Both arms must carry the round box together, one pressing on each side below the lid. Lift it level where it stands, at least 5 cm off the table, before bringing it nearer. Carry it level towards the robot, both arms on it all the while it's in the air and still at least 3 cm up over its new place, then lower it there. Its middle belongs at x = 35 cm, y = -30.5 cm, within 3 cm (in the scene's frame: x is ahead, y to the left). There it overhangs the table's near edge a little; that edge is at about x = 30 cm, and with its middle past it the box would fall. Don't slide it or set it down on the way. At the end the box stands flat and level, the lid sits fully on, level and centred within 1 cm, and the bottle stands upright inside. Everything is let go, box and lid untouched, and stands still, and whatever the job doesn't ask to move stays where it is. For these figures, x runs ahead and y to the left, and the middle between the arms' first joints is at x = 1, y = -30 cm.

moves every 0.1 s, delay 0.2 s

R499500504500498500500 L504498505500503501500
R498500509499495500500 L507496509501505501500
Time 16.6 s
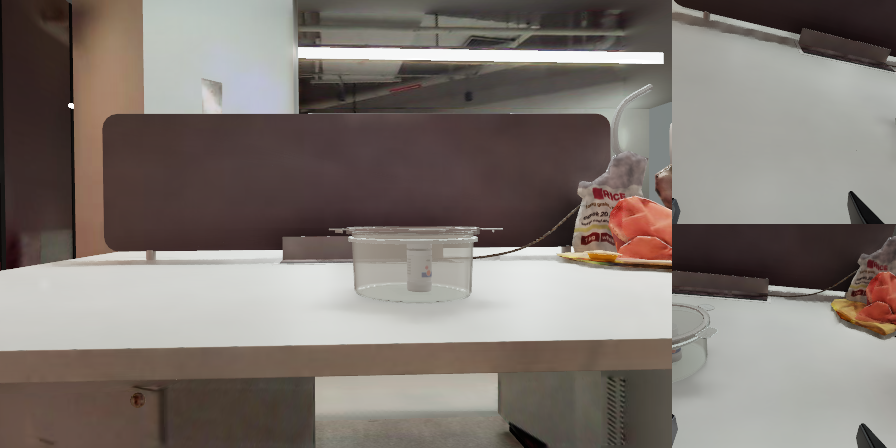C501 R573484319502506600600495499088 L425492321516519597595469490088

R494498518500489499500 L516490519504510503500
R491496524501485499500 L523487526505515504500
R491491522503486498500 L522484524507514504500
R491490522504485498500 L523483525509514504500
R491494524504484498500 L526489527508515504500
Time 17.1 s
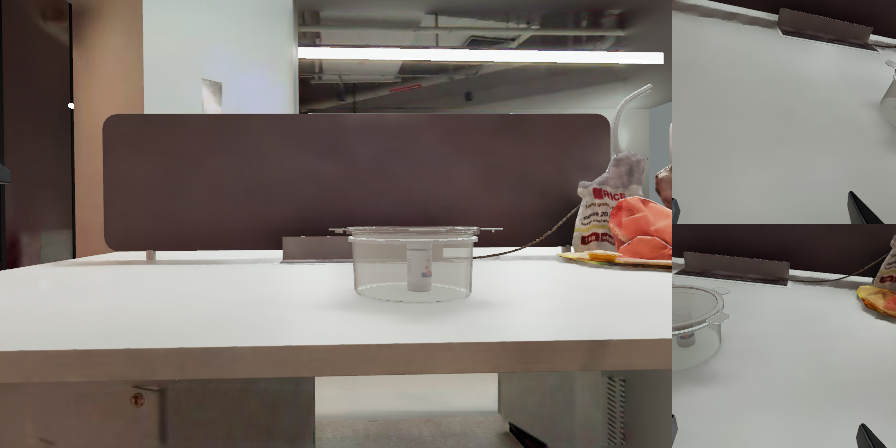C501 R571488327488514598599496513088 L432493329530523593593471477088

R491496521503486498500 L523491523507513503500
R491496521504486498500 L523491522508514503500
R492501523503485498500 L526496525507515504500
R493503519502486498500 L524497521506514503500
R492502519502485497500 L524498520507514503500
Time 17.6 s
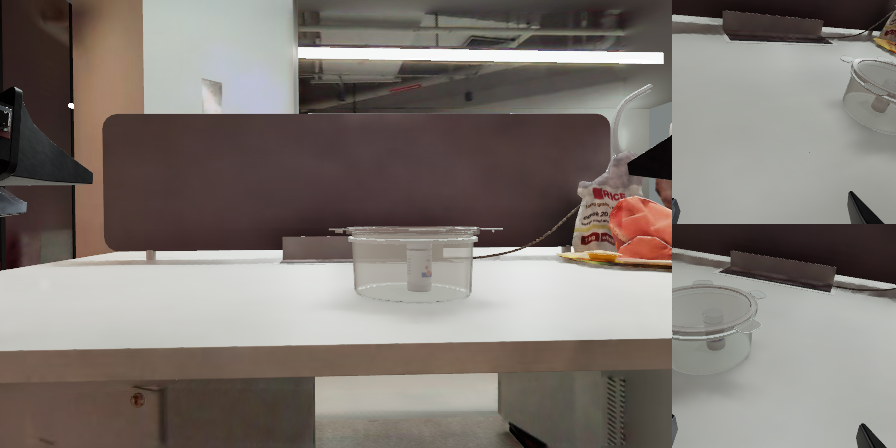C501 R568491338467516593594497534088 L443494340549521585587476456088

R492506521501484498500 L526502522506515504500
R493507517500487498500 L523502519505513504500
R492508516500486498500 L524503518505514503500
R491511519500485498500 L527507520505515503500
R492512516499486499500 L524507516505514503500
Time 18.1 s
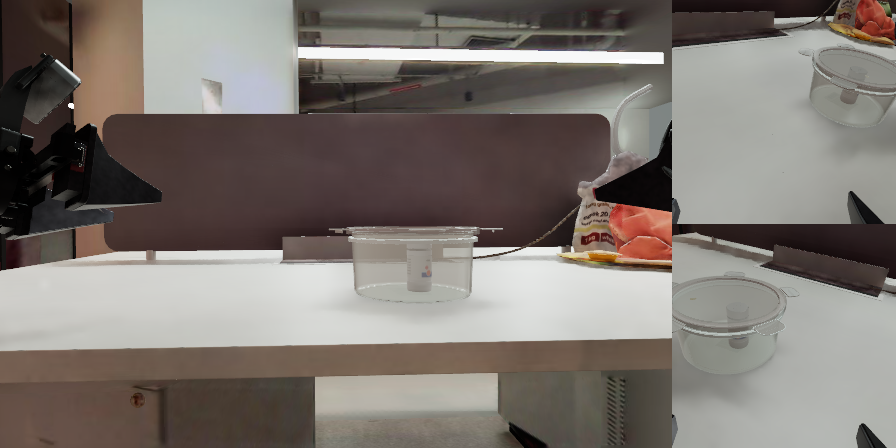C501 R565495347448517584584495553088 L454497350565520573576482438088

R491513515499486499500 L525507516505514504500
R489514516498484499500 L527508518505516504500
R490513513498486499500 L524509515503514503500
R489514513498486499500 L524512513502514503500
R487516515497484499500 L527513516503515504500
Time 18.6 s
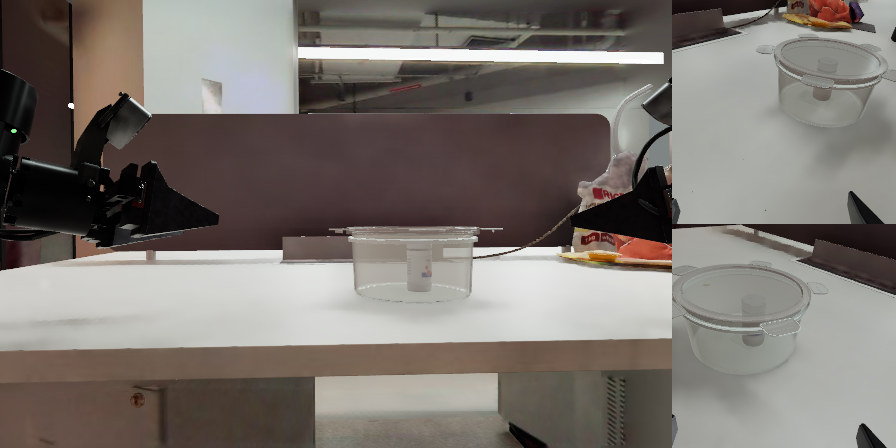C501 R563501356432520571571495570088 L466502360579520558561488421088

R489514512497486500500 L524512513502514504500
R487514510497486500500 L525512511502514503500
R485515512498484500500 L528513513502515503500
R487513510498486500500 L525513511502514503500
R486511505497487500500 L522511507502513503500
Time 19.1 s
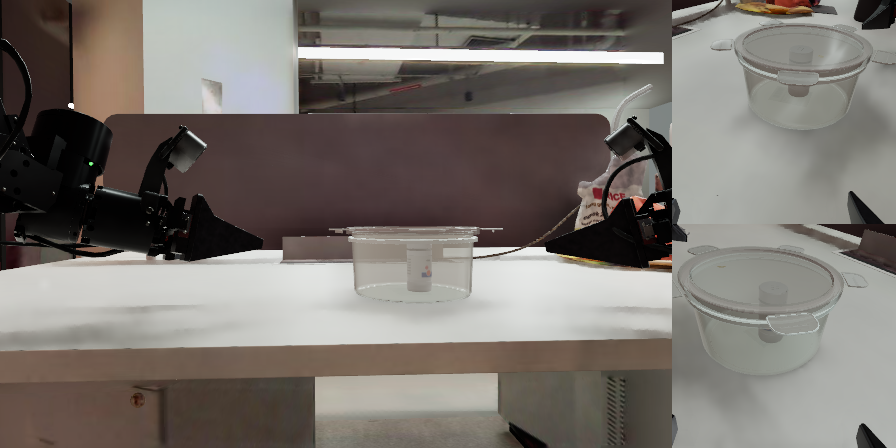C501 R558508365419523554555496584088 L478508368588523541543493410088

R486508504498489500500 L519508505502511503500
R487507502498490501500 L517507504502510502500
R489505501498491501500 L514506503501508501500
R490503500498493502500 L511505502501507501500
R492501499499494502500 L509503501501506501500
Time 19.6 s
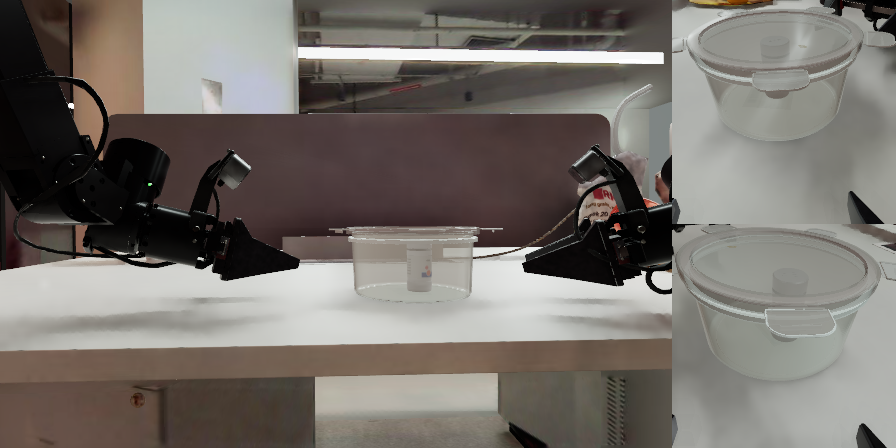C501 R552513369412527540541498591088 L487512372593525527529497404088

R495500498499496502500 L506501500501504501500
R495499498499496502500 L506501499500504500500
R493499499499495502500 L507501500500504500500
R493499499499495502500 L508501500501505500500
R493499498499495502500 L508501499501505501500
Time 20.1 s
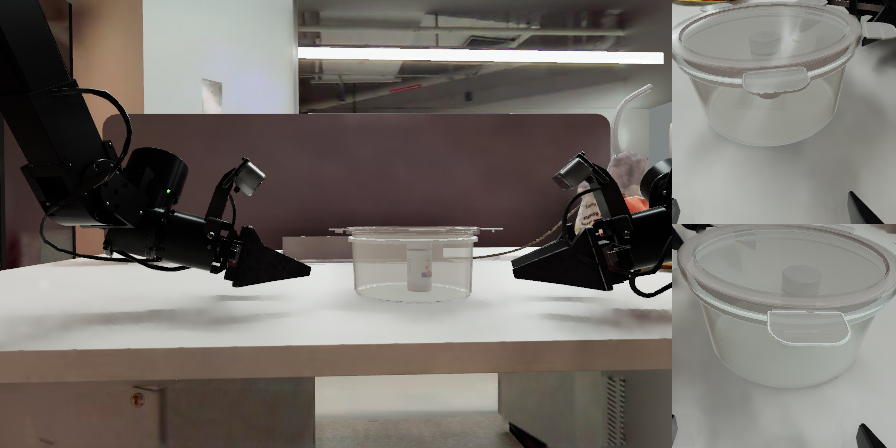C501 R551514370411527535536498593088 L490514374594527522524498403088

R494498497499496502500 L505500499501504500500
R496497496499498503500 L503499498
R497497497499499503500 L501499498
R498496498500499503500 L501498499
R498496498 L501498498
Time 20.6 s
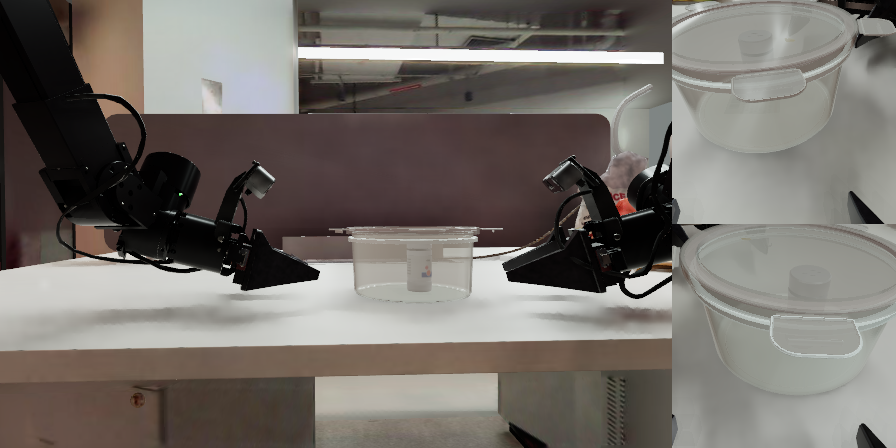C501 R549515370409528532533499594088 L492514374594527519520498402088

R498496497499498502500 L501498498
R499497498 L501498499
R499498498
hold
hold
